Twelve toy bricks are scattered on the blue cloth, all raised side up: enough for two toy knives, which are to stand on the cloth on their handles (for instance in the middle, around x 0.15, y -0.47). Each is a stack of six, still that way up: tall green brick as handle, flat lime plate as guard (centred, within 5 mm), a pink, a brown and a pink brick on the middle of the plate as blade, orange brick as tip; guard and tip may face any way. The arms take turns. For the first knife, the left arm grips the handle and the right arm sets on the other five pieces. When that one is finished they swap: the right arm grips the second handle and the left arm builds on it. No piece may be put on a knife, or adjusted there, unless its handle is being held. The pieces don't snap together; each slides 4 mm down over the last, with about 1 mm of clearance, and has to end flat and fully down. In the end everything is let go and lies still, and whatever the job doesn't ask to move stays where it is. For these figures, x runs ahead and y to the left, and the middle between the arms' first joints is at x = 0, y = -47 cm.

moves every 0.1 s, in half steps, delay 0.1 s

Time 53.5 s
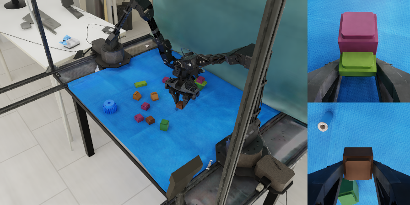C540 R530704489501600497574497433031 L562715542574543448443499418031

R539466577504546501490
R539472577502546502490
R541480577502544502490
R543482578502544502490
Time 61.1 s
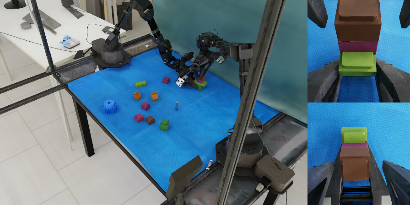C540 R564705545499600496437496422057 L562715542574543448443499418031

R476424488506492501500
R456436469506482501500
R443448461506478501500
R437472451506474501500
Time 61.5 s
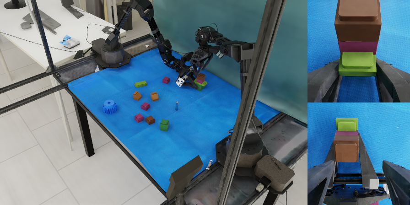C540 R560696542499600497441497419057 L562715542574543448443499418031

R439488447504472501500
R443494448504472501500
R441500449504472501500
R437502449504470501500
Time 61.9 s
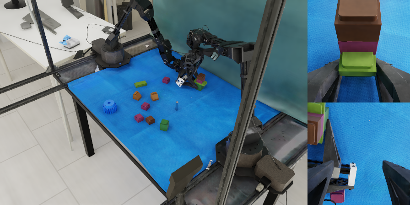C540 R547696532499600497457497410057 L562715542574543448443499418031

R444502456504472501500
R441504459504470501500
R439506459504468501500
R446502464504472501500
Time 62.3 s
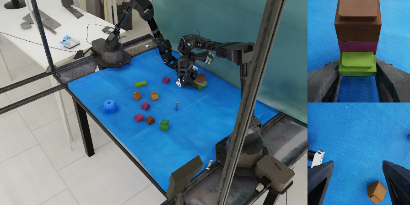C540 R536699524499600497474497404057 L562715542574543448443499418031

R444504466502470502500
R438504467502468502500
R451502475502474502500
R443510475502470502500
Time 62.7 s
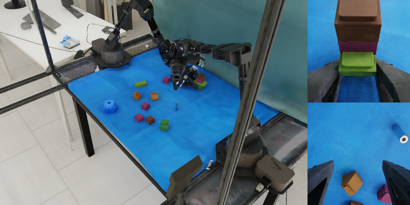C540 R525700517499600498491498400057 L562715542574543448443499418031

R437518476502466500500
R429520477502460500500
R422514478502458502500
R425512486502458502500
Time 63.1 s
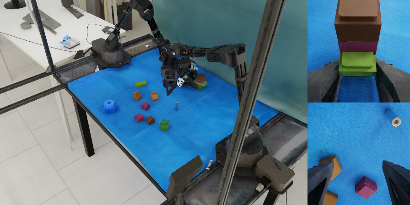C540 R513704512500600497514497401057 L562715542574543448443499418031

R430508491502458502500
R434508492502458502500
R438506492503460504500
R442506493503460504500
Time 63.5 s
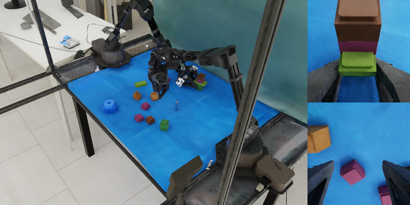C540 R501707508501600497539497408057 L562715542574543448443499418031

R444504493503458504500
R450506494503460504500
R455504495505460503500
R469500499502474502500
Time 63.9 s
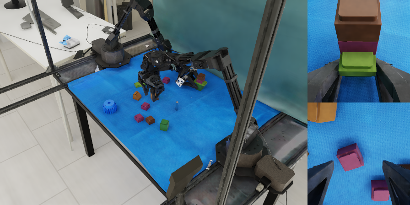C540 R493710505501600497560497420057 L562715542574543448443499418031

R474502502502474502500
R478502503503472504500
R480502503505474503500
R482502501505474503500
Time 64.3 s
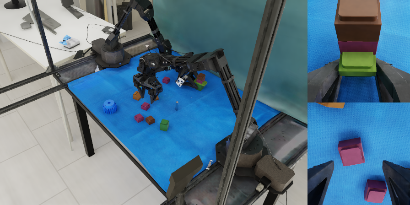C540 R491712503502600496572496431057 L562715542574543448443499418031

R485504505505472503500
R487504506503474504500
R489504508503482504500
R491502506503488504500
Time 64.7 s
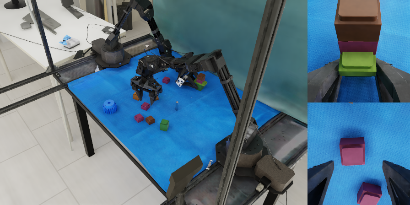C540 R490715502502600496581496442057 L562715542574543448443499418031

R491498508505494503500
R493494505505496503500
R493494505
R494492503
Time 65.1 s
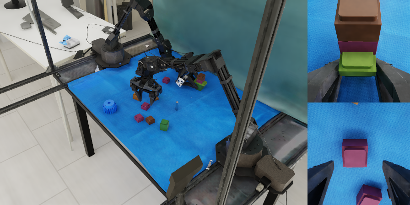C540 R489715503501600497583497444057 L562715542574543448443499418031

R494494503
R494492503
R496494501
R496494503
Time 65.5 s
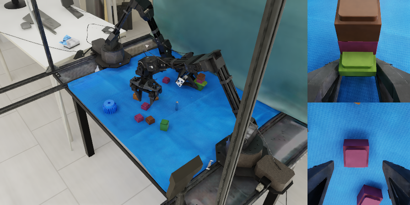C540 R489715503501600498583498444057 L562715542574543448443499418031

R498494502
R498494500
R498494500
R498494500
R500494502
R500494502
R500494502
R500496502
R500496502
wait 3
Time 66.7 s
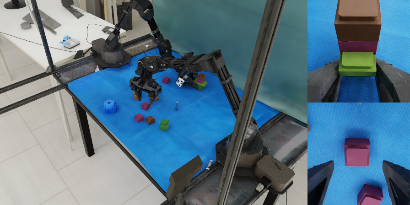C540 R489715503501600498583498445057 L562715542574543448443499418031

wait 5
R498510500500502500500
R498520500
R498520498
R500526498498504498500
R503532495497506496500
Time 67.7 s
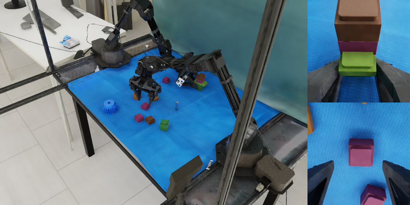C540 R488715504499600500583501445057 L562715542574543448443499418031

R503534493495504497500
R505540493495502497500
R507542491495502495500
R509540491495502495500
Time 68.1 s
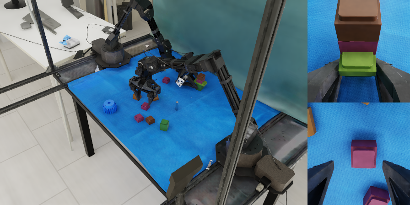C540 R487716504498600500582502443057 L562715542574543448443499418031

R507536491495502495500
R509538491495502495500
R509534492495502495500
R509532492495502495500
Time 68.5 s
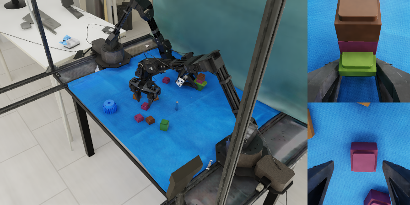C540 R487718504498600500582501443057 L562715542574543448443499418031

R509530491495502495500
R509530491495502495500
R509530492495502495500
R509528491495500495500
R507520493
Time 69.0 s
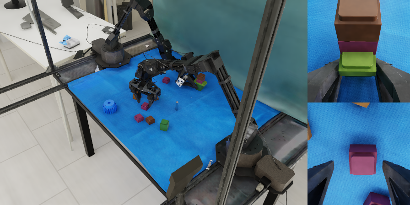C540 R488720504500600499582500443057 L562715542574543448443499418031

R503512495
R502506498
hold
hold
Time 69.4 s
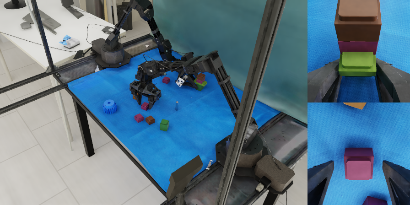C540 R488722503501600498582498443057 L562715542574543448443499418031

hold
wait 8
R500500500500500500460
R500500500500500500460
R500500500500500500472
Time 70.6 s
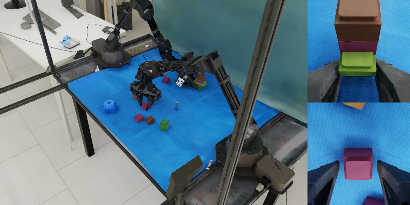C540 R488722503501600498582498443038 L562715542574543448443499418031

R500500500500500500485
R500498502500500500486
R500500500500500500486
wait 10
R500480502500504500490
R502458502500506500490
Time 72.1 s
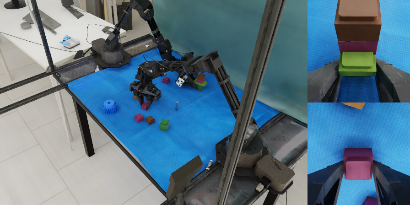C540 R488722503501600498582498443031 L562715542574543448443499418031

R525430514500520502490
R541400530505532503490
R566394548505540505490
R588408557505542503490
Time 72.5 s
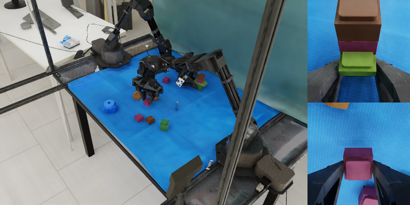C540 R494711505501600497572497431031 L562715542574543448443499418031

R592430554502538502490
R585442547502534502490
R567454536502528502490
R564458532504528501490
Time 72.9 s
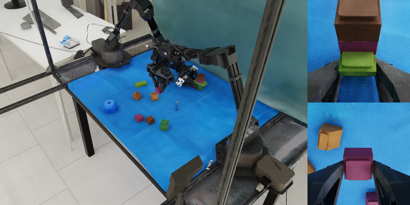C540 R509702515500600497556497417031 L562715542574543448443499418031

R569458536504530501490
R562462533502526502490
R569466536502530502490
R570466535502532502490
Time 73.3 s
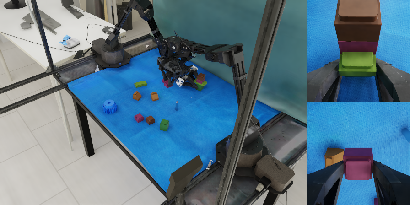C540 R518698520500600497544497410031 L562715542574543448443499418031

R557470529502526502490
R562472531502528502490
R566472534502534502490
R551476526504526501490
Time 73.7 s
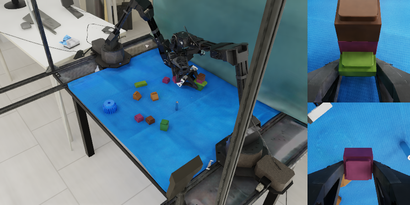C540 R530695526499600496526497403031 L562715542574543448443499418031

R557476529504528501490
R560476533504532501490
R569476538504538501490
R575476541504542501490
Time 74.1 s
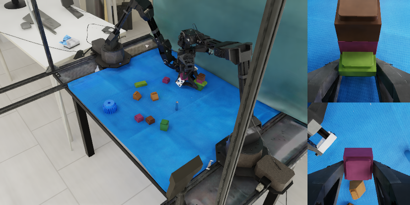C540 R540694531499600496507496400031 L562715542574543448443499418031

R569478540504542501490
R563480539504540501490
R558482535504540499490
R556486534504540499490
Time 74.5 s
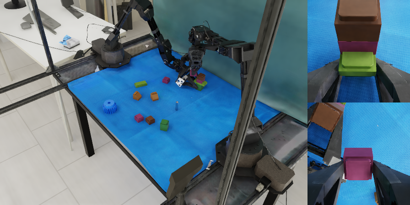C540 R551692537498600497485497401031 L562715542574543448443499418031

R552492532502540500490
R549496531502540500490
R545500529502540500490
R541500526502538500490
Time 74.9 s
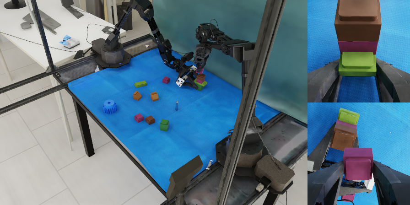C540 R561692542498600499459498409031 L562715542574543448443499418031

R528500520502526500490
R521504519502526500490
R515510518502528500490
R515508516502524500490
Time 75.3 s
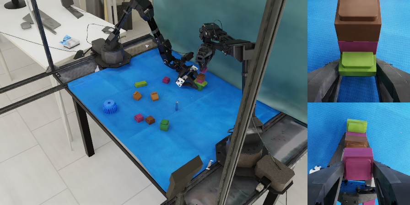C540 R565693544498600499444498417031 L562715542574543448443499418031

R508508513502516500490
R504510510502508500490
R502510510
R499510506
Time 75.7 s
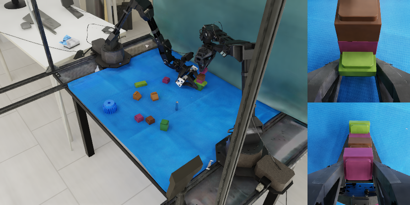C540 R565695545498600500439499421031 L562715542574543448443499418031

R496514503
R498510502
R498508500
R500506500
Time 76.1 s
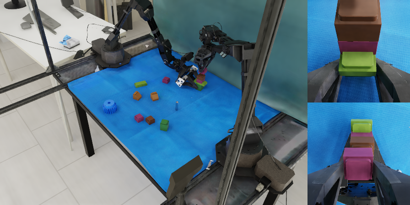C540 R565696546498600501438499422031 L562715542574543448443499418031

R500504498
R500504500
R500504500
hold
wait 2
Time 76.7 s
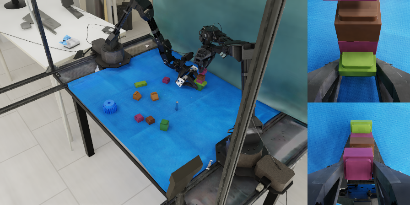C540 R565696546498600500438499422031 L562715542574543448443499418031

hold
R493502497500502500490
R491504495
R491506495
R495504497
R500502500
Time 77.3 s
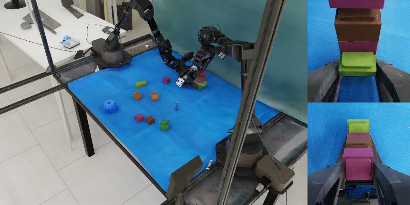C540 R564697545498600500437499422031 L562715542574543448443499418031

R500504500
R500504500
R502506498
R502508498
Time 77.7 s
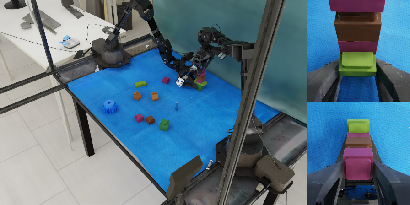C540 R564698545498600501437499422031 L562715542574543448443499418031

R500506500
R500506500
R500508498
R500506500
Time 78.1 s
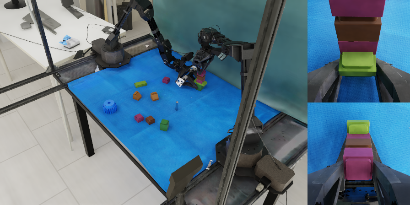C540 R564699545498600501437499422031 L562715542574543448443499418031

R500504500
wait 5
R500506498498500500490
R500510498
R500508498
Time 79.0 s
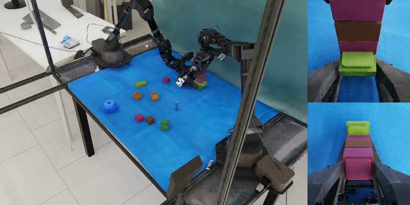C540 R564700545498600500437499422031 L562715542574543448443499418031

hold
hold
hold
R500500500498500500517
R500498502498502500517
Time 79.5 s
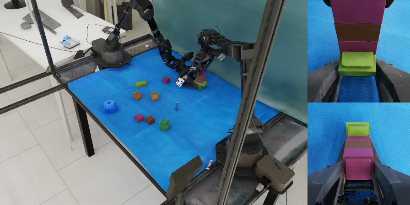C540 R564700545498600500437498422034 L562715542574543448443499418031

R500496502500502500523
R499490504502500500512
R499470506502500500506
R499454506
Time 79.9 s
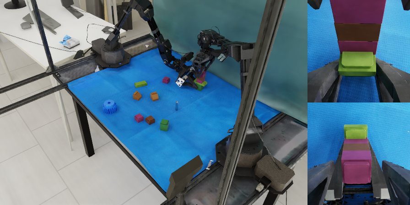C540 R564701544498600497437497422056 L562715542574543448443499418031

R497436507
R497428507
R474426490507500503500
R455428475509500503500
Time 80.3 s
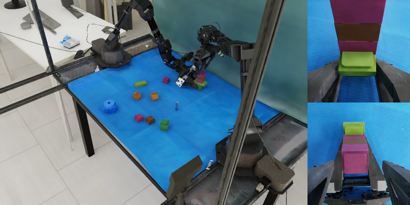C540 R564695544499600495437496423057 L562715542574543448443499418031

R449438472509498503500
R442466465507496503500
R437488461507498503500
R435496462507498503500
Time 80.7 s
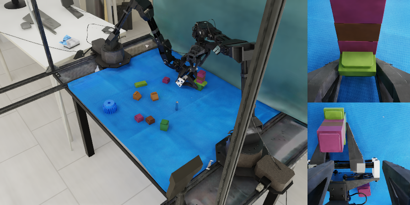C540 R555689539498600498437497422057 L562715542574543448443499418031

R428498469507496503500
R425502474505496503500
R432502481505498503500
R431504485505498503500
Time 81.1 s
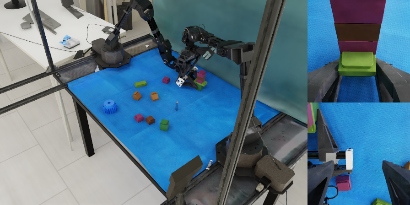C540 R541692532497600500439498421057 L562715542574543448443499418031

R427510487
R436512492503498504500
R430510495503496504500
R425506502505498505500
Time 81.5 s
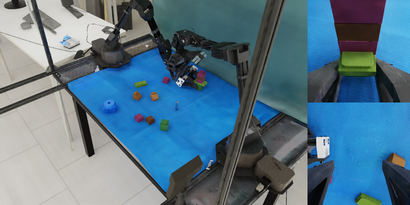C540 R531694529496600500440498420057 L562715542574543448443499418031

R440504504505498503500
R433506501505496503500
R428508504505498505500
R444502505505498503500
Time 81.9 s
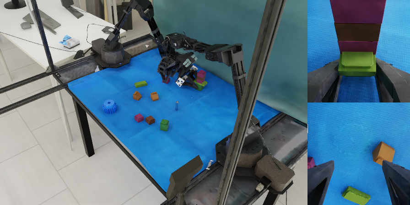C540 R518698529495600501441498420057 L562715542574543448443499418031

R440502504505498503500
R434502507505498505500
R426506504505498505500
R423506502505496505500
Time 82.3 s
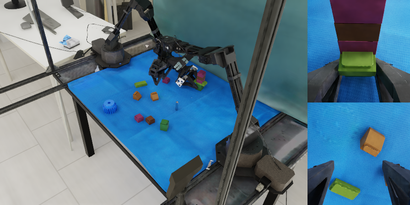C540 R508701528494600502442498419057 L562715542574543448443499418031

R425502502505496505500
R432502503505496505500
R436500502505498505500
R440498504505498505500
